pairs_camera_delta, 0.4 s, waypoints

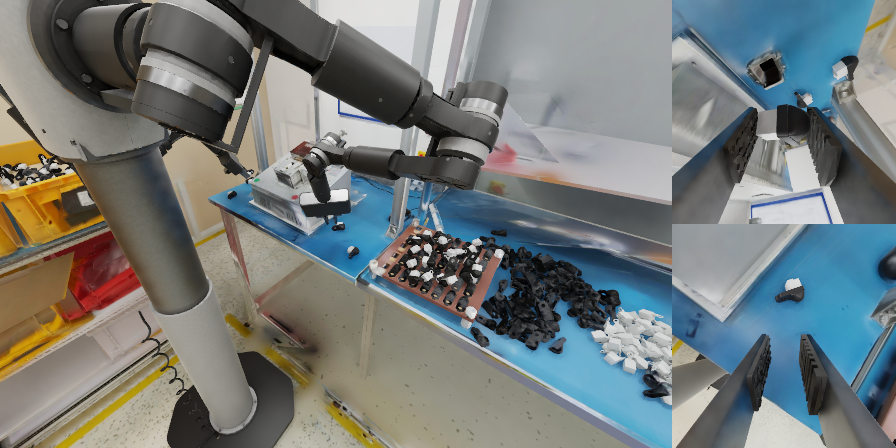R -15 -14 937, 15 46 88, 99 -9 -12, 23. L -394 -221 1219, 39 43 81, -48 -66 58, 36. Camera 629, 0 -82 -57

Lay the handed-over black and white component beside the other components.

R: position x=+55 y=+84 z=-41 rotation rx=-9.0 ry=+13.6 rz=+21.7 grip=+2 | L: position x=-23 y=+8 z=+79 rotation rx=-9.0 ry=-12.5 rz=-16.0 grip=-36
